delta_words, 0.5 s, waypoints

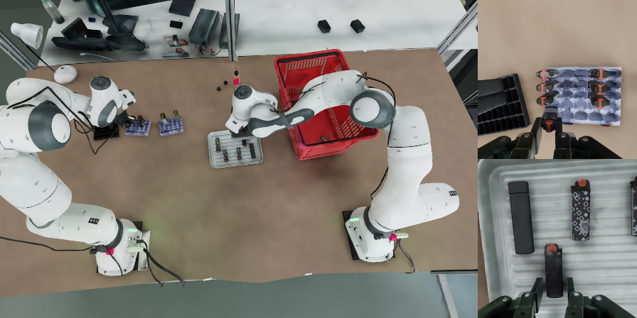R 9 1150 634, -1 100 0, -99 0 -12, 33. L -568 1088 668, -17 98 9, 98 17 -6, 19. Camera 1166, -1 91 41, 100 1 0

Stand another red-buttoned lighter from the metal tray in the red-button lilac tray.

R left 1 up 1 near 1 tipaway 0 open 1 L right 2 down 7 away 5 tipaway 0 close 19
